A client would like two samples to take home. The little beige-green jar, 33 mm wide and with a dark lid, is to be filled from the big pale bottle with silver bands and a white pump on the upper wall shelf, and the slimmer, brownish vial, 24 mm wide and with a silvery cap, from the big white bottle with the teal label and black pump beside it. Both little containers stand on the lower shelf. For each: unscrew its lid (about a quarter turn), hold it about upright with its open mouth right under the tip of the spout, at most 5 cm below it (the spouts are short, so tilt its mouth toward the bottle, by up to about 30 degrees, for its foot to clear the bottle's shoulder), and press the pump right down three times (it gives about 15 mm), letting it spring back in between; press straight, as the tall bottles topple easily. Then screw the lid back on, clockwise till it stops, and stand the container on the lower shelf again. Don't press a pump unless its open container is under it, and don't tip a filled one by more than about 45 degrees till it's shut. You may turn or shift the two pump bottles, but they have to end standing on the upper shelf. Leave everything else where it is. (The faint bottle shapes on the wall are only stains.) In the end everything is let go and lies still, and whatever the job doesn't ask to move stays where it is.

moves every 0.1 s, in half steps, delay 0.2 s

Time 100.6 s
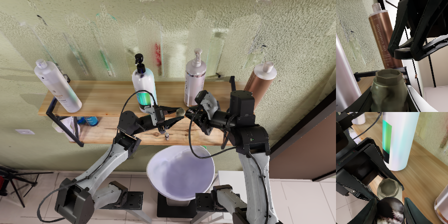C556 R516640344420537546548494588027 L511648347598483512516527405032

R501484484524472503500 L496498496494522506500
R499482488522482503500 L496498504494510504500
R496486492516488503500 L495500512494502502500
R498490494508492504500 L495496516494498502500
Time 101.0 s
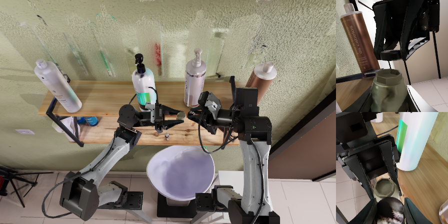C556 R516639343414535537535487593027 L511648344599487495499526403032

R500494496504494504500 L495496520494496500500
R500494496504496504500 L495496522494494500500
R500496498 L495498518494496500500
L497496512
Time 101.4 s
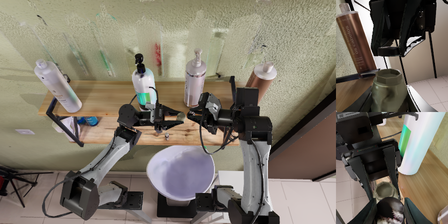C556 R516638342413533536533485593027 L511648344599487495498524403032

L500498508
hold
hold
hold
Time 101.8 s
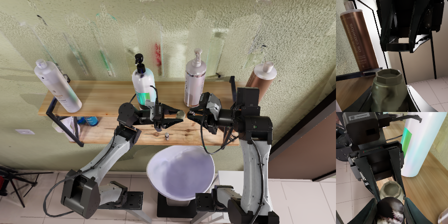C556 R516638342412532536532485593027 L511648346599487496499522403032

R502504500
R502506502
R500506502
R500504502
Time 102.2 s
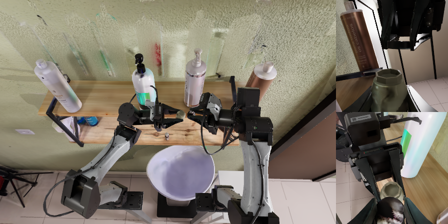C556 R516637342412532536533484593027 L511648346599487496499523403032

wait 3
R486498503500492498500
R474496507502482496500
R463492510502476494500
R457488510506472492500
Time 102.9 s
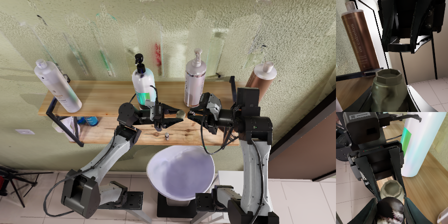C556 R515638342412532534530485594027 L511648346599487496499523403032

R461494512506476494500
R468494506510480495500
R480498499508488496500
R486500497506492496500
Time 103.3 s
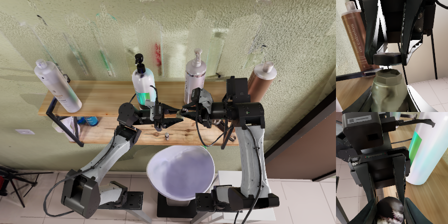C556 R509639346409535522518484597027 L511648346599487496499523403032

R492500498504496498500
R494500500
R494500500
R494500500
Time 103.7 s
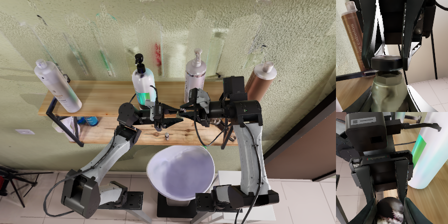C556 R508639345409535521515483597027 L511648346599487496499523403032

R494500500
R494502500
R496502500
hold
hold
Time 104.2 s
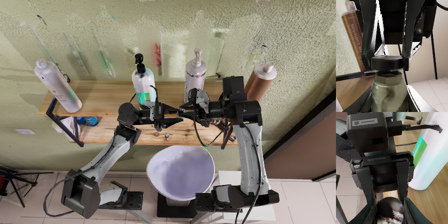C556 R508638345408535520514482597027 L511648346599487496499523403032

hold
hold
R502502500
R506502500
